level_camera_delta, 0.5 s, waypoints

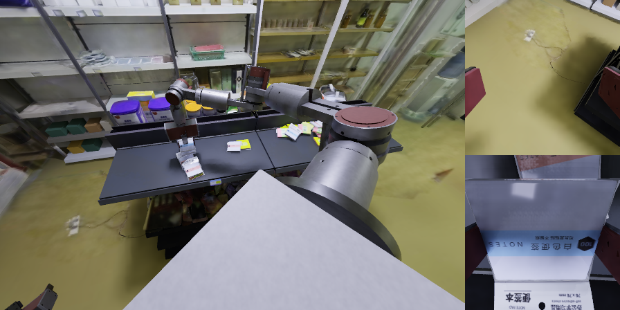R -243 619 631, -4 99 11, -95 0 -30, 76. L -707 793 -7, -58 66 48, 64 1 77, 84. Base. Head -49 49. Camera 700, 1 74 67, 100 -2 0

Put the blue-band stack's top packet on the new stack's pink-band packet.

R508490429502489504488 B500500500
